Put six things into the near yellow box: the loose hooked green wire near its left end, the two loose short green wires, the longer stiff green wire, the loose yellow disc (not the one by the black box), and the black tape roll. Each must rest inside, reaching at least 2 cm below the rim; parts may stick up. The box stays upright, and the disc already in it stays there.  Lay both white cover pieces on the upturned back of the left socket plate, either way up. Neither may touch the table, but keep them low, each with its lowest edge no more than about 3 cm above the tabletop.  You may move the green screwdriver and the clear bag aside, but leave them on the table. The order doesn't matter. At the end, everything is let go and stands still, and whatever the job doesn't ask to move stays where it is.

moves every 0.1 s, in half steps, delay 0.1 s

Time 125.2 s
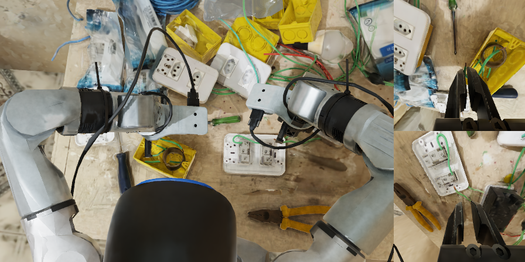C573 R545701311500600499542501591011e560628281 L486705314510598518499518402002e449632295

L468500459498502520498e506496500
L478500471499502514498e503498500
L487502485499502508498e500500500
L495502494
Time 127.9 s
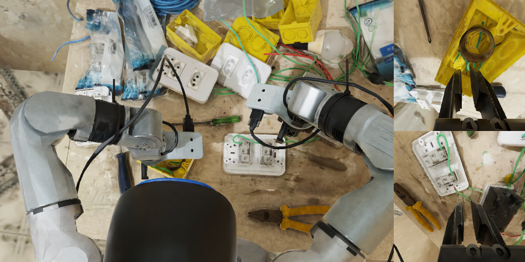C573 R545701311500600499542501591011e560628281 L481714306498599517503517401010e452638297

hold
L502482499
L500462497
L500446497
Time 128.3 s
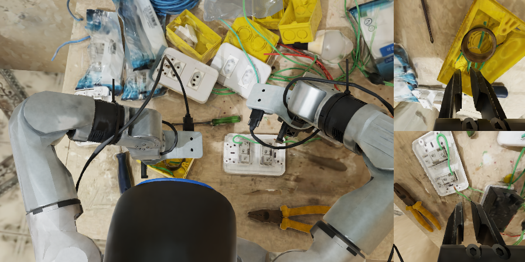C573 R545701311500600499542501591011e560628281 L481712307498598519501519402010e451637297

L501444489494498500500
L501444486493498501500
L501444486493498501500
L501464486492498499500e494484492
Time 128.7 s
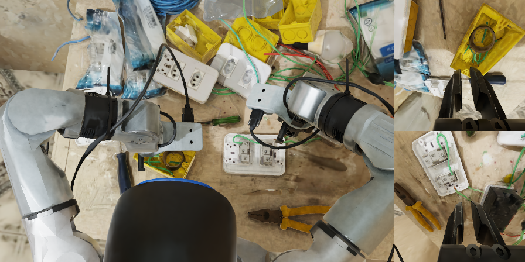C573 R545701311500600499542501591011e560628281 L481702308498598521501521402010e450631295

L501484486492496499500e493498498
L502496487494498500500
L502496493
L502498490
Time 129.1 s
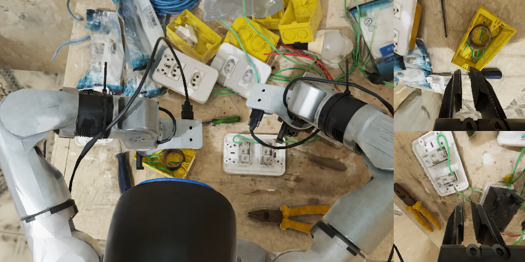C573 R545701311500600499542501591011e560628281 L481699307498598520501520402010e449629294

L504500489
L502500490
L502500496
hold
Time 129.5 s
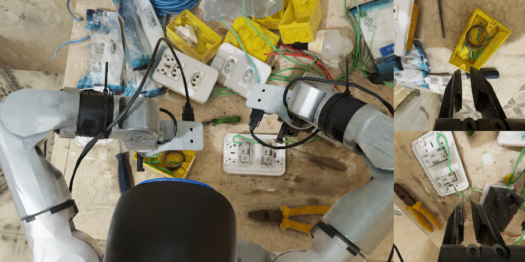C573 R545701311500600499542501591011e560628281 L481699306498598518501518402010e450629294

hold
hold
hold
R500500500500500500540 L500492500500500500540
R500500500500500500540 L500484500500500500540
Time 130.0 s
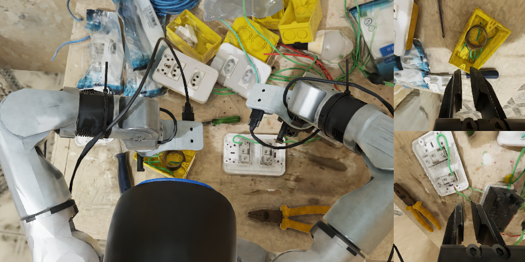C573 R545701311500600499542501591018e560628281 L481699306498598518502518402017e450629294

R500500500500500500540 L500480500500500500540
R500500500500500500538 L499482498500500500539
R500500500500500500526 L499484498500500500527
R500500500500500500511 L499484498499500498512
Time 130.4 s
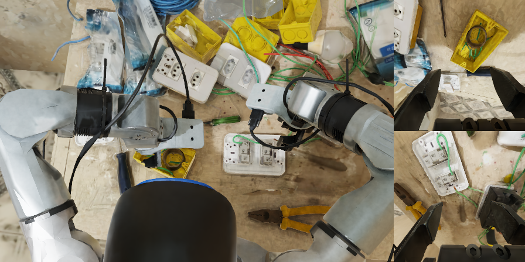C573 R545701311500600499542501591076e560628281 L481696306498598518501518402074e450627294

L500484500
L498486501
L500486503
L498488504
